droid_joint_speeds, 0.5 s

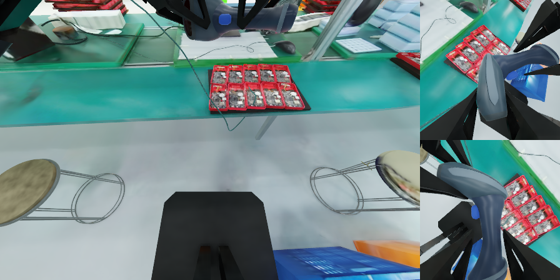R joints -119 32 94 -108 -118 -25 73, 509 -47 235, 18 28 -94, 78 -63 -4, 52. L joints 89 -39 -64 111 107 22 -68, 532 48 221, 21 -67 -72, -79 -54 28, 41. Torso joints 180. Base. Camera 217 25 305, 50 0 -87, 0 -100 0

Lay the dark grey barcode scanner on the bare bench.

[0.01, 0.00, -0.01, 0.00, 0.03, -0.01, 0.02, 0.85, 0.00, 0.00, -0.01, 0.00, 0.00, -0.01, 0.01, 0.25, 0.000, 0.000, 0.000, 0.000]
